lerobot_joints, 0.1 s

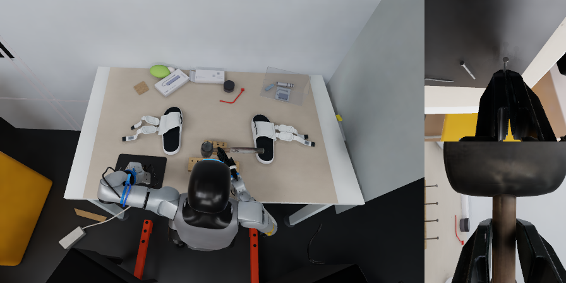R joints -7 -30 40 -36 -73 19 8, 279 -16 133, 85 53 9, -7 -5 100, 20. L joints -61 110 -99 -31 -1 46 -49, 118 379 28, -11 44 -89, -98 -21 2, 1. Camera -175 -16 1037, 48 3 -88, 10 -99 2
{"right_j1.pos": -7.2, "right_j2.pos": -29.7, "right_j3.pos": 39.7, "right_j4.pos": -35.9, "right_j5.pos": -72.6, "right_j6.pos": 18.9, "right_j7.pos": 7.9, "right_grip.pos": 24, "left_j1.pos": -61.4, "left_j2.pos": 109.7, "left_j3.pos": -99.5, "left_j4.pos": -31.1, "left_j5.pos": -1.1, "left_j6.pos": 45.5, "left_j7.pos": -48.8, "left_grip.pos": 1}

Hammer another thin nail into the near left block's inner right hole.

{"right_j1.pos": -8.8, "right_j2.pos": -27.2, "right_j3.pos": 41.1, "right_j4.pos": -32.8, "right_j5.pos": -74.0, "right_j6.pos": 18.7, "right_j7.pos": 5.3, "right_grip.pos": 0, "left_j1.pos": -67.4, "left_j2.pos": 107.9, "left_j3.pos": -91.6, "left_j4.pos": -39.7, "left_j5.pos": 11.4, "left_j6.pos": 52.2, "left_j7.pos": -67.9, "left_grip.pos": 0}
